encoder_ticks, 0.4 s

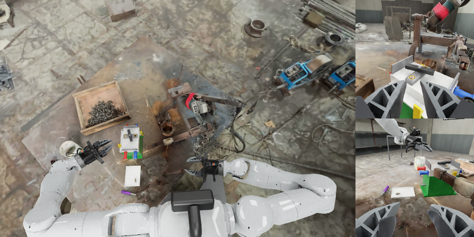R joints -17 -11 -31 -130 48 -20 15, 232 -20 200, 16 96 -25, 99 -16 0, 42. L joints 93 5 -49 -78 -90 -36 -61, 376 393 209, 59 -76 -26, -78 -62 3, 18. Camera 51 39 1213, 41 -2 -91, -5 -100 -1
1857,1927,1692,564,2589,1817,2218,42,3105,2110,1493,1155,1023,1644,1354,18

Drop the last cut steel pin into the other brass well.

1857,1927,1692,564,2589,1817,2218,42,3204,2275,1667,927,1025,1580,1633,18
